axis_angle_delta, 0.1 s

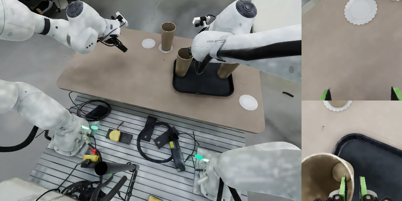R 482 -160 149, 33 27 -91, 53 -85 -6, 22. L 485 251 117, 48 -16 -86, -52 -84 -14, 87. Camera -104 -95 703, 43 13 -89, 26 -97 -2

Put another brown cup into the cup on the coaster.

right position: 0.2 0.1 -0.1; rotation: 0.41 0.03 -0.91 0.2; gripper: 0.0
